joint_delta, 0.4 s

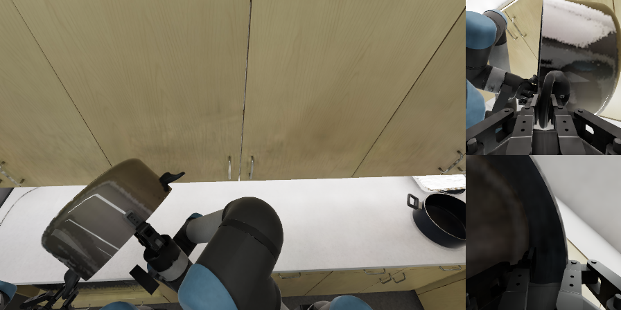R joints -122 -48 105 -294 -92 -94, 183 236 598, 32 43 84, -50 -68 54, 16. L joints -100 -70 133 -26 -138 61, 71 411 418, 64 -65 41, 46 75 48, 14. Camera -61 19 1074, 67 -3 -75, -2 -100 2

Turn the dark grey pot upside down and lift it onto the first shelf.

R490533450405517525484 L489466483509502575486
